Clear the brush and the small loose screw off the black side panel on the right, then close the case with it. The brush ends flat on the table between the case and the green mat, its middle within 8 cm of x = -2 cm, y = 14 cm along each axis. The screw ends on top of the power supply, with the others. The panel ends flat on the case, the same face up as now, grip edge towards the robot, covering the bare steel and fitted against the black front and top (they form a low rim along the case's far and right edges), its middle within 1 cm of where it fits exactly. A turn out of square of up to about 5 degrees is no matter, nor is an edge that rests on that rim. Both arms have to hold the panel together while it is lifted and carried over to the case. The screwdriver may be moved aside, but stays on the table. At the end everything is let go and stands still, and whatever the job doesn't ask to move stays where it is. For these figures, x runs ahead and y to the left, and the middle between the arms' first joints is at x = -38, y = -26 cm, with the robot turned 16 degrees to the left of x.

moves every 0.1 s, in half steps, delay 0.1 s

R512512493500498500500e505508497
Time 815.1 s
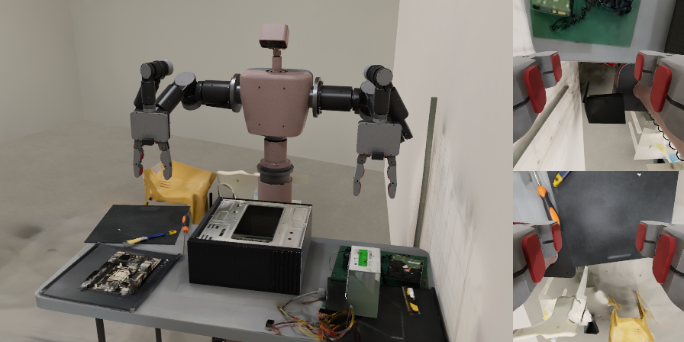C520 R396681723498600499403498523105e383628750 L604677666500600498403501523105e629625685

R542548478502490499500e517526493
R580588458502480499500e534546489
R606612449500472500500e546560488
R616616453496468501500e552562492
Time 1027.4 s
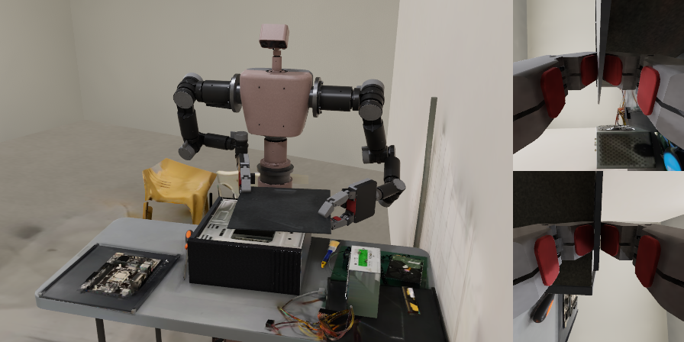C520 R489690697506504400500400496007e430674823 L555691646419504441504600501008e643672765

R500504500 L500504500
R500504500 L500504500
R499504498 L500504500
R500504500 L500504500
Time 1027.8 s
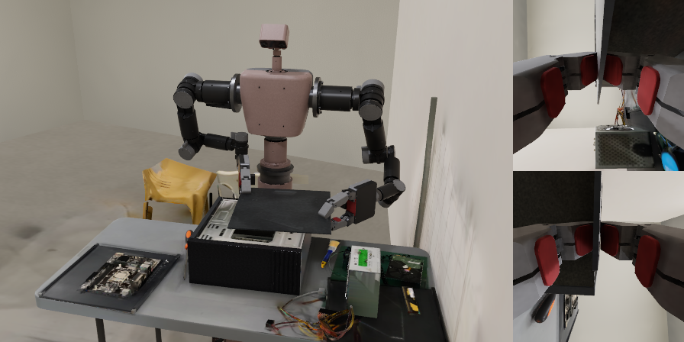C520 R489691697506504400500400496007e430674823 L555692646419504441504600501008e642673765

R500504500 L500504500
R500504500 L500504500
R500504500 L499504498
R500504500 L499504498
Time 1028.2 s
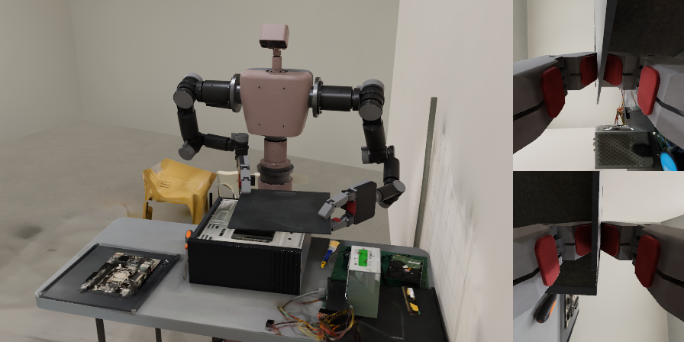C520 R489692697506504400500400496007e430674823 L555693646419504441504600501008e642673765

hold
hold
hold
hold
R500500508500500500540 L503500503501500502540
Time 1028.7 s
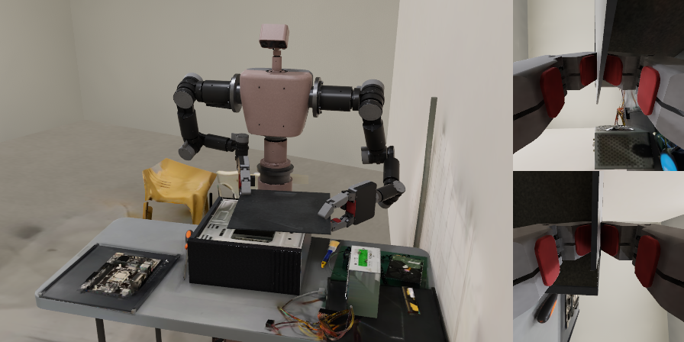C520 R489693697506504400500400496007e430674823 L554693645419504441504600501008e642673765

R498500517500500500540 L505500505501500502540
R499500521500500500540 L507500504500500500540
R501500518500500500540 L507502502499500498540
R500502516500500500539 L505502503499500498540
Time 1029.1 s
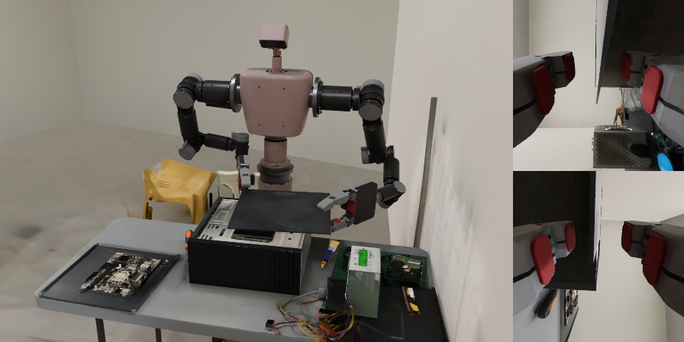C520 R489692700506503400501400497077e430673824 L555693646419503441502600502076e642673765

R500502515500500500523 L503500503500500500523
R501500512500500500506 L502500501500500500506
R501500512 L502500501
R499500511
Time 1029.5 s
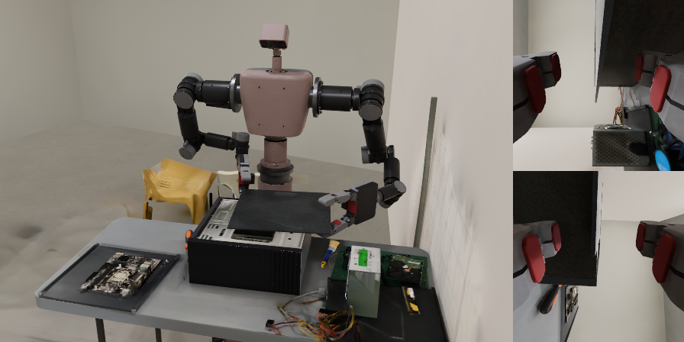C520 R489692703506503400501400497106e430673825 L556693647419503441503600502106e642673766

R501500510 L502500501
R501502510
R500502508 L502500501
R500500506
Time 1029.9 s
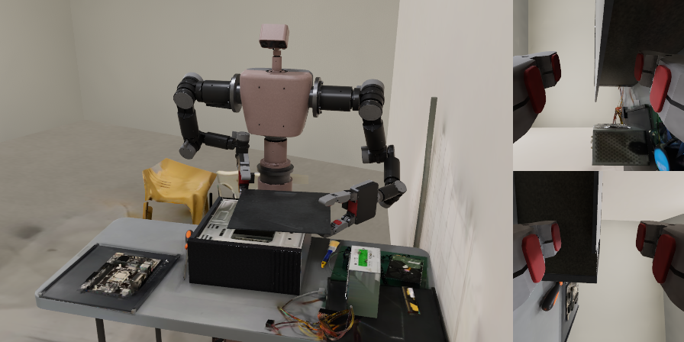C520 R489692705506503400501400497106e429673826 L556693647419503441503600502106e642672766

R500500506 L501500502
R500500506 L501500502
R500500506 L502500501
R502502506
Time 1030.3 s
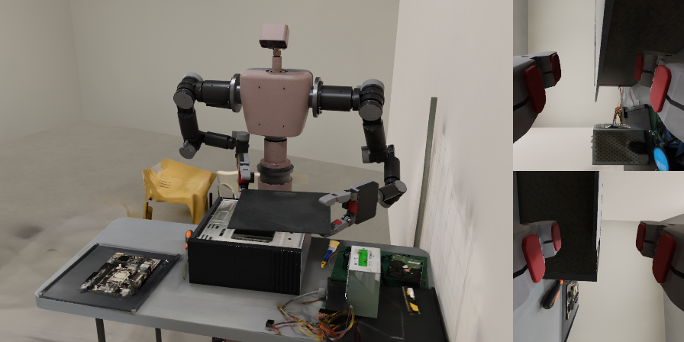C520 R488692706506503400501400497106e429672827 L556693647419503441503600502106e643672766

R501500504
R499500504 L501500502
R499500504 L501500502
R501500504 L502502501
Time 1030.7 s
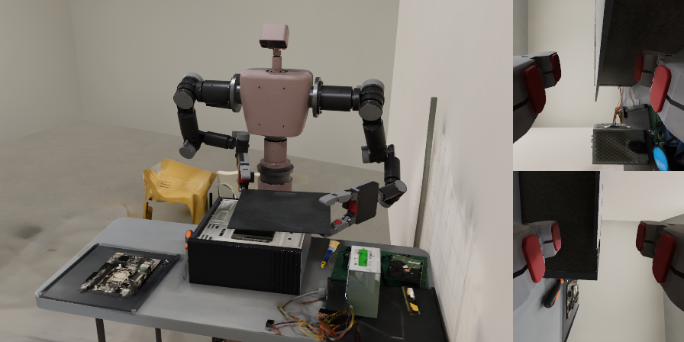C520 R488692708506503400501400497106e429672828 L557693647419503441503600502106e643672767

R502500506
R500500506
R499502504 L501500502
R501500504
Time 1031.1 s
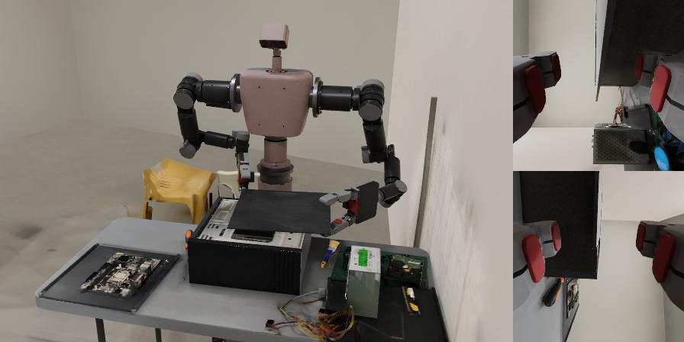C520 R488692709506503400501400497106e429672828 L557693648419503441502600502106e643672767

R501500504
hold
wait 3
L501504512e497498511
L504514545501500502500e491494536
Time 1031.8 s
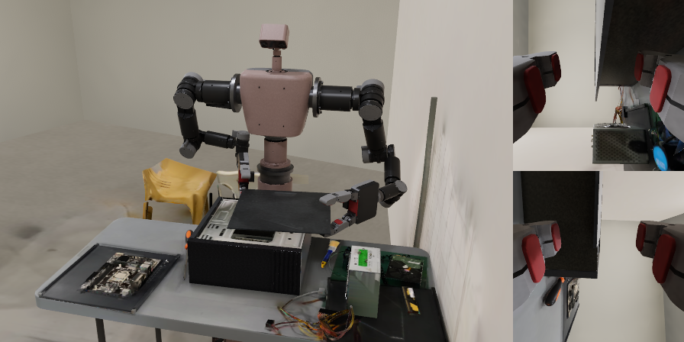C520 R488692709506503400501400497106e429672828 L557693648419503441503600502106e642672768

L510528584503500503500e485484566
L516532616505498505500e476472589
L526526636503496505500e470456605
L537518647503492505500e467440608
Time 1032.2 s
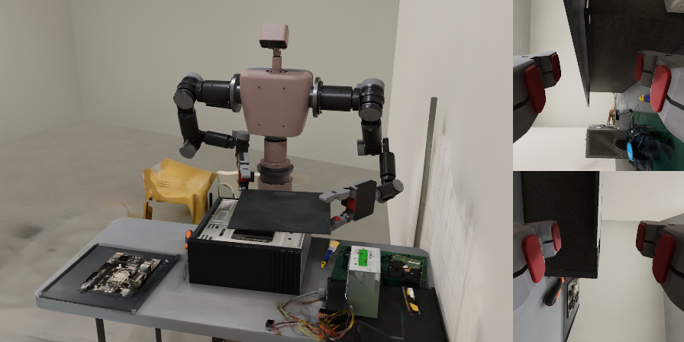C520 R488692709506503400501400497106e429672828 L560698673419501441500600502106e638665786

L545504645503488503500e462426607
L549492636502486499500e459418596
L550482619501484496500e460416581
L546478595500486494500e465422561
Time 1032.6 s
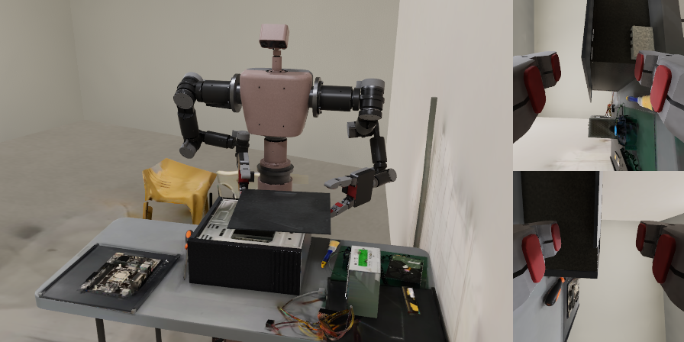C520 R488692709506503400501400497106e429672828 L570696702426501433499600502106e630650805

L536482571500488494500e472438541
L522488542500492494500e481462524
L508496514e494486508
hold
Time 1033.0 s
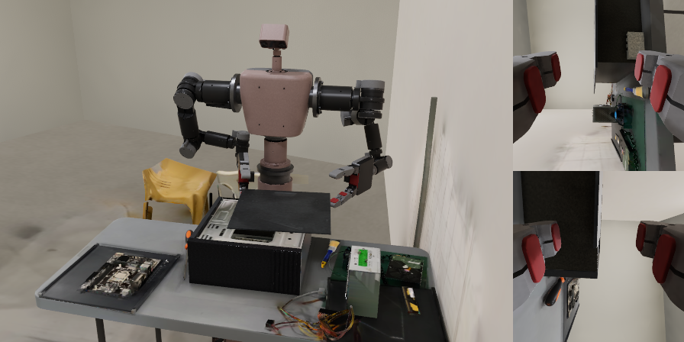C520 R488692709506503400501400497106e429672828 L575693712430504429503600502106e626640812

hold
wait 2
L500500500532498533500
L500500500563498564500
L499500502569498571500
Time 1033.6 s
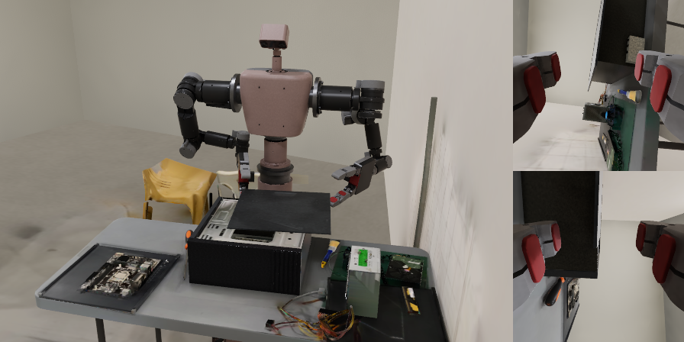C520 R488692709506503400501400497106e429672828 L576693712430504429478594526106e629639812

L499500502571496570500
L499500502571498570500
L499498502569498571500
L498500501571498570500
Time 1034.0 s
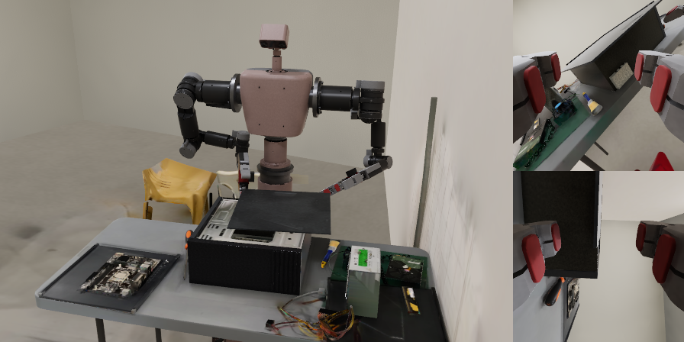C520 R488692709506503400501400497106e429672828 L576693712430504429437543564106e638636811

L498500501571498570500
L497498503537498538500
L497500503506500507500
hold
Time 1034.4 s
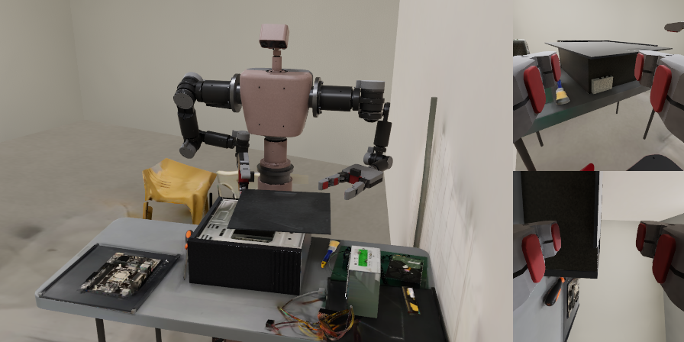C520 R488692709506503400501400497106e429672828 L575693712430504429429500570106e645634810

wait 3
L492500492
L483498484
L481498482
L480498480
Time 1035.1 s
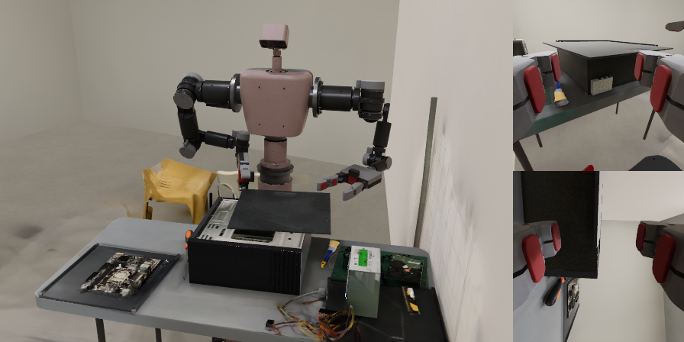C520 R488692709506503400501400497106e429672828 L573694710429504429429500571106e644635810

L480498480
L480498480
L480498480
L483498482
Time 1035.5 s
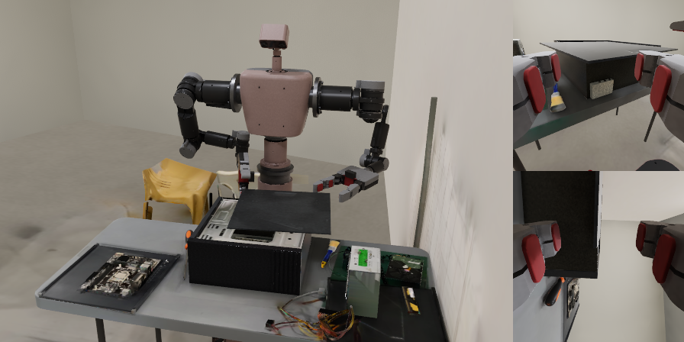C520 R488692709506503400501400497106e429672828 L568694706429504429429500571106e643637809

L483498482
L481498482
L480498480
L480498480
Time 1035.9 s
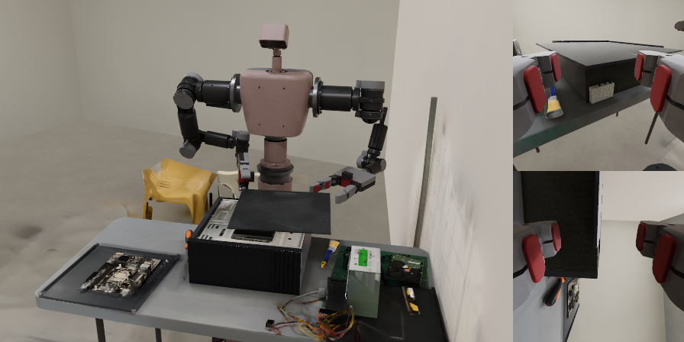C520 R488692709506503400501400497106e429672828 L564693702429504429429500571106e641639809

L480498480
L480498480
L480498480
L485498481
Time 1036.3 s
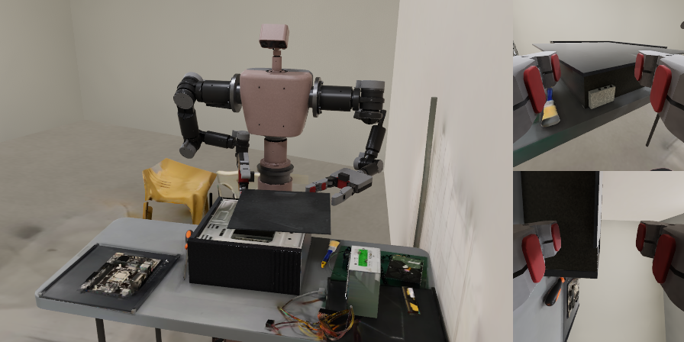C520 R488692709506503400501400497106e429672828 L560693698429504429429500571106e640642809

L485498481
L482500480
L482500480
L482498480
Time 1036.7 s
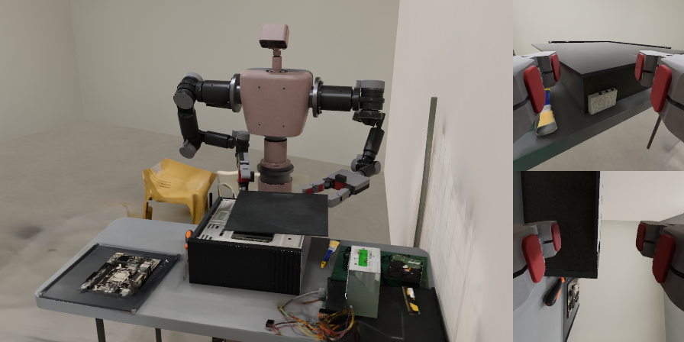C520 R488692709506503400501400497106e429672828 L556694694429504429429500571106e638645807

L482498480
L482498478
L480498478
L482498480
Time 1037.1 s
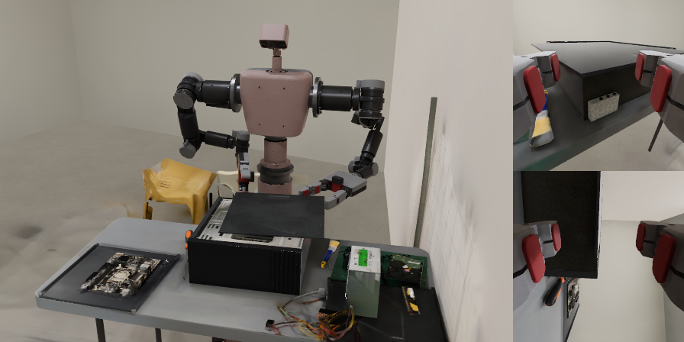C520 R488692709506503400501400497106e429672828 L552694689429504429429500571106e637649806

L482498480
L482498480
L482498480
L482498480
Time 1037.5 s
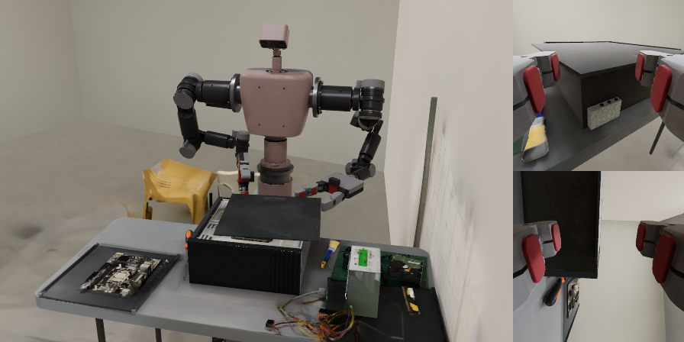C520 R488692709506503400501400497106e429672828 L549694685429504429429500571106e635652804

L485498481
L485498483
L486498485
L488498487
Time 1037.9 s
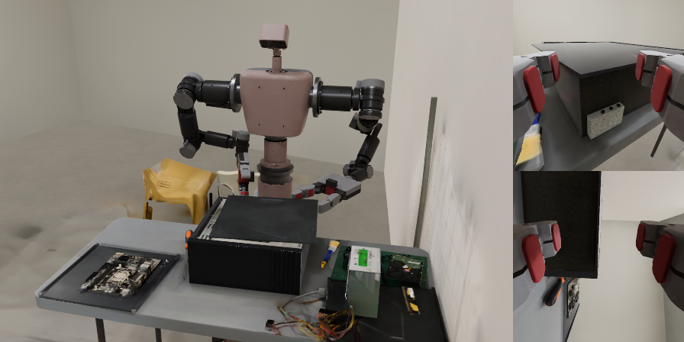C520 R488692709506503400501400497106e429672828 L545694681429504429429500571106e634655802

L491500488
L491500490
L494498493
L494498493
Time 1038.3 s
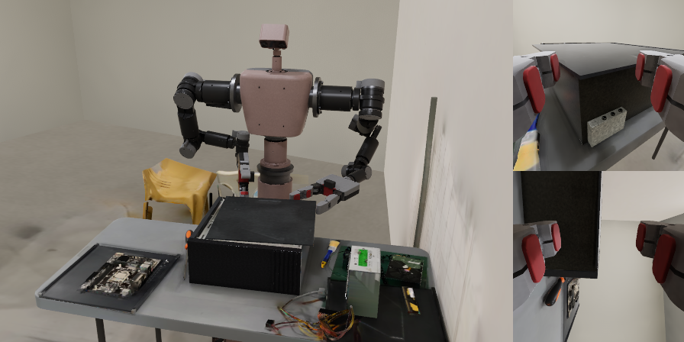C520 R488692709506503400501400497106e429672828 L543693679429504429429500571106e633657800

L492500492
L492500492
L494500493
L496498493
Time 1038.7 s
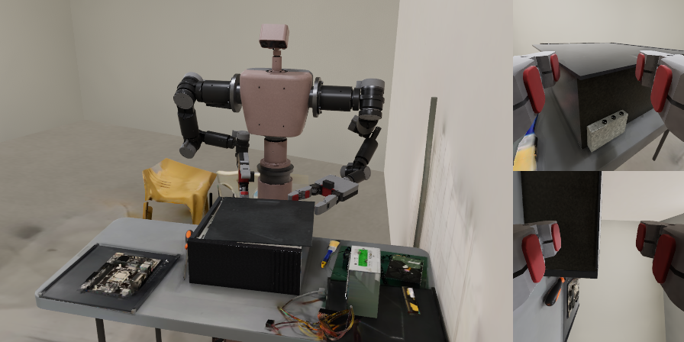C520 R488692709506503400501400497106e429672828 L542693677429504429429501571106e632659799

L496498493
L495500495
L495500497
L497500497
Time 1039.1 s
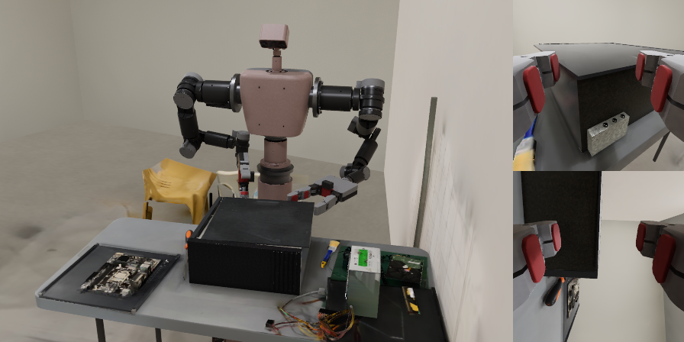C520 R488692709506503400501400497106e429672828 L541693676429504429429500571106e632660799

L497500495
L497500497
L497500497e488502501
L497500497e488502501
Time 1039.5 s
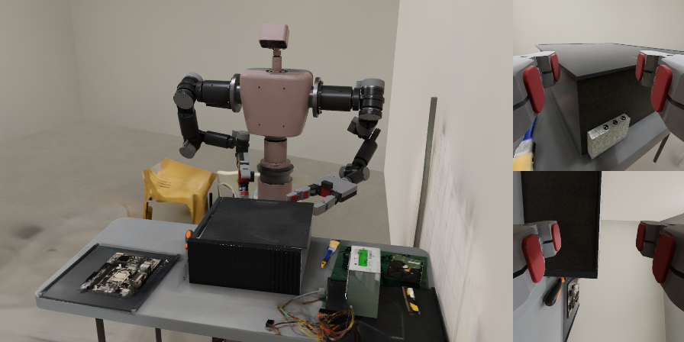C520 R488692709506503400501400497106e429672828 L540693675429504429429500571106e631660798

L498500494
L497500497
L497500497
L497500497
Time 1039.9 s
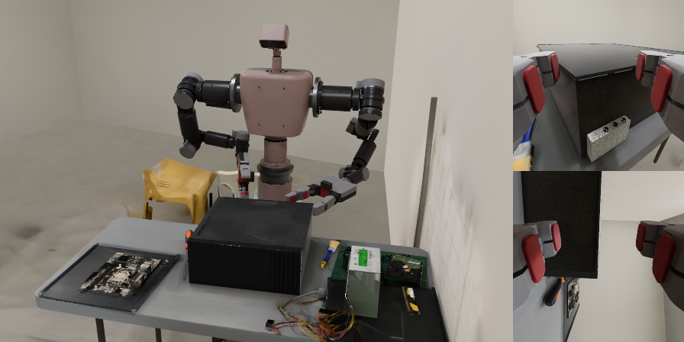C520 R488692709506503400501400497106e429672828 L539693674429504429429500571106e630661798

L497500497
L497500497
hold
hold
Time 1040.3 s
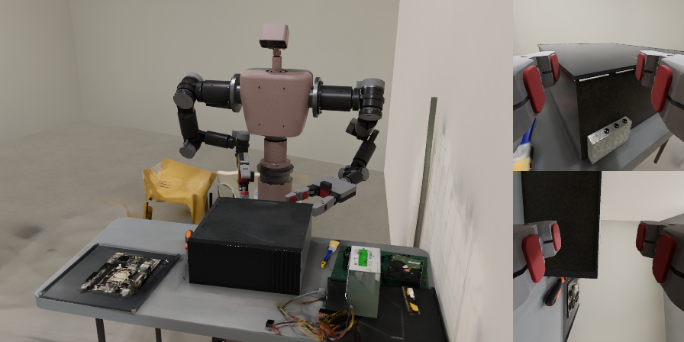C520 R488692709506503400501400497106e429672828 L539693674430504429429500571106e630661798

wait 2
L508498508
L517496516
L518500520
L518498520
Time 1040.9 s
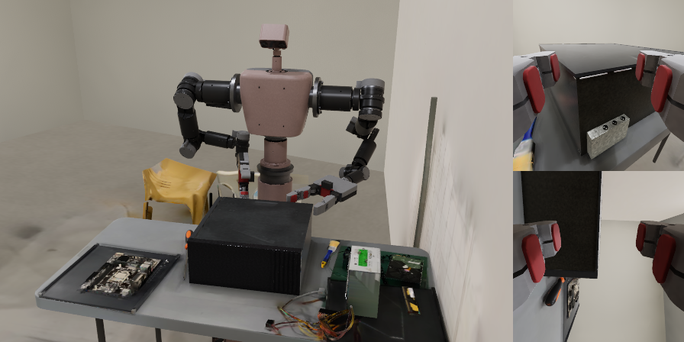C520 R488692709506503400501400497106e429672828 L541693676430504429429500570106e630659800

L520498520
L520498520
L520498520
L514498513
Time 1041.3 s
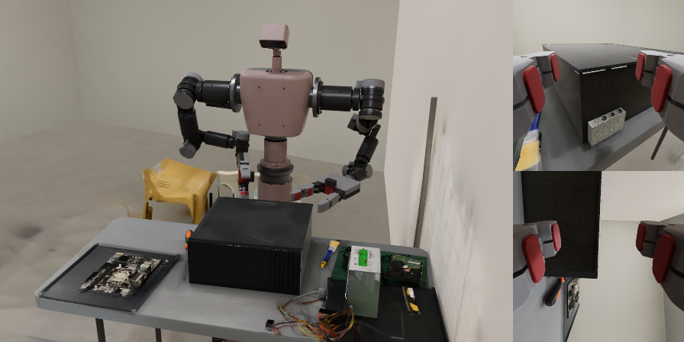C520 R488692709506503400501400497106e429672828 L545692680430504429429500570106e632656802

L511498511
L512494513
L512494513
L511494511
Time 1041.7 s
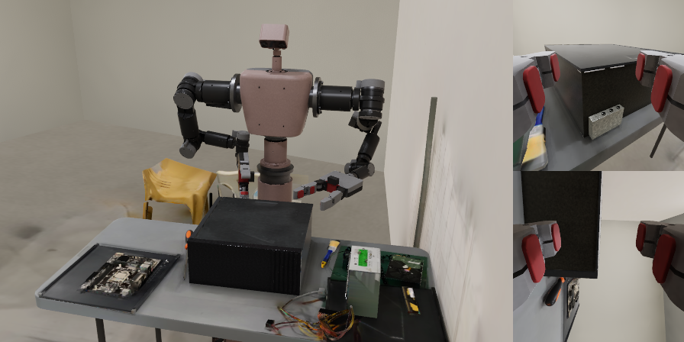C520 R488692709506503400501400497106e429672828 L548691683430504429429500570106e634653804

L511494510
L508494508
L508496508
L506496509e492490508
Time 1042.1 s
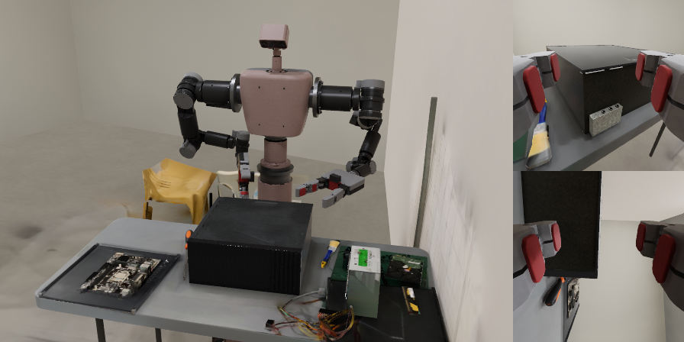C520 R488692709506503400501400497106e429672828 L550689685430504429429500570106e635650806

L506496507e490492509
L507498504
L505498505
L505498505
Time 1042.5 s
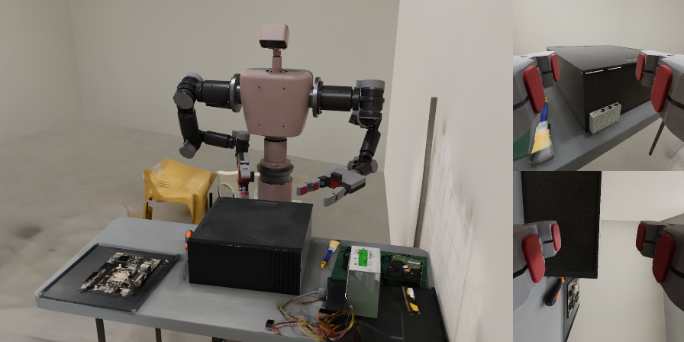C520 R488692709506503400501400497106e429672828 L551688686429504429429500571106e634649807

L505498505
L503498505
L503498503
L503498503
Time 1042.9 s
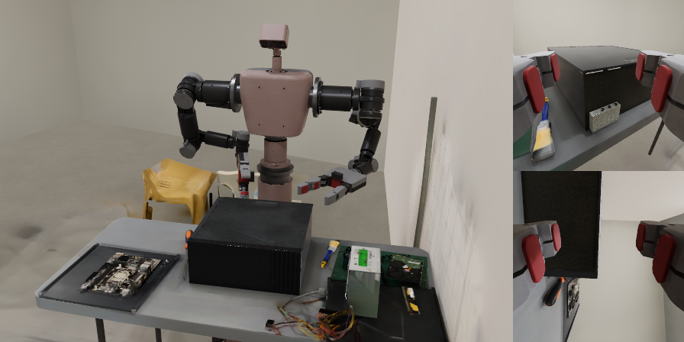C520 R488692709506503400501400497106e429672828 L552688687429504429429500571106e634647807

L503498503
L503498503
L503498503
L503498503e489496505
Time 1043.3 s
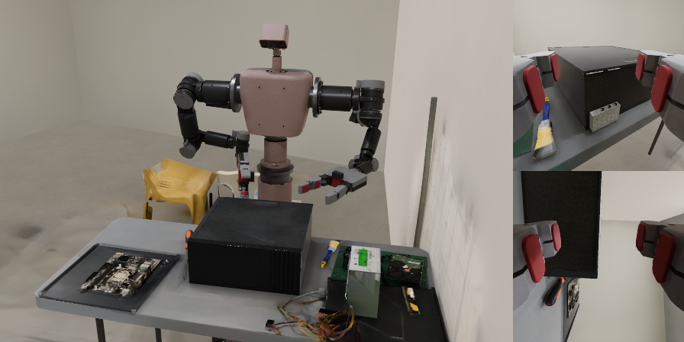C520 R488692709506503400501400497106e429672828 L553687688430504429429500570106e634647808

L503498503e487496506
L504500501
L502500501
L503498503
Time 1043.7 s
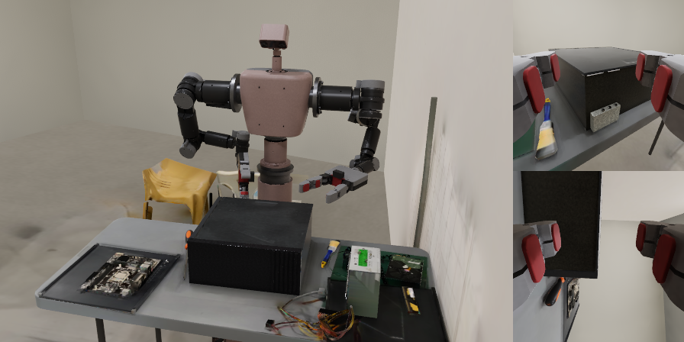C520 R488692709506503400501400497106e429672828 L553686688429503429429500571106e633646809

L503498503
hold
hold
hold
